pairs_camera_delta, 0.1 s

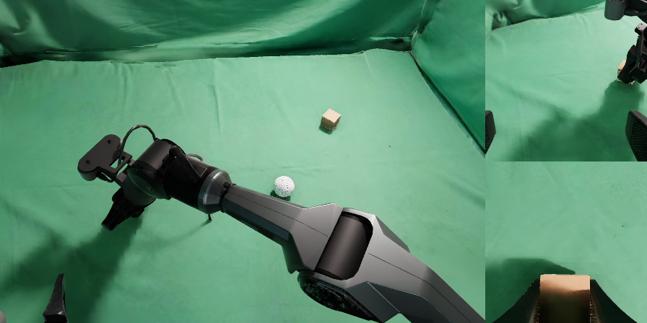R -206 68 645, -43 29 85, 51 -70 49, 30. L -297 164 451, -14 -61 78, 98 4 21, 100. Camera 594, 0 -58 -82

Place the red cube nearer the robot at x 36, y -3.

R: position x=+0 y=+2 z=+3 rotation rx=+0.0 ry=-0.1 rz=+0.2 grip=-6 | L: position x=+0 y=+0 z=+0
